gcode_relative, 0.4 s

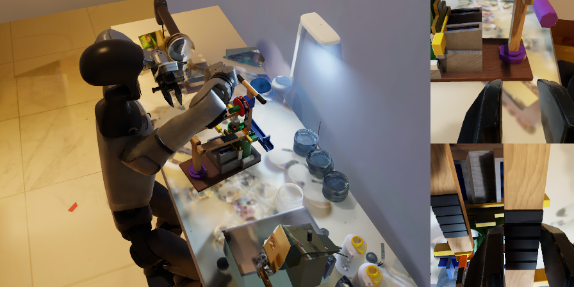R 247 33 180, 6 12 -99, -20 98 10, 22. L 165 176 138, 6 -95 -31, -99 -9 9, 22. Camera -43 -771 1028, 22 63 -75, 94 -33 0

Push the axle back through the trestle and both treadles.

T1 G91 G1 X0.0 Y0.0 Z0.0 A0.0 B0.0 C0.0 S0.0
T2 G91 G1 X-12.6 Y-35.2 Z1.4 A-13.8 B-2.5 C0.7 S21.8
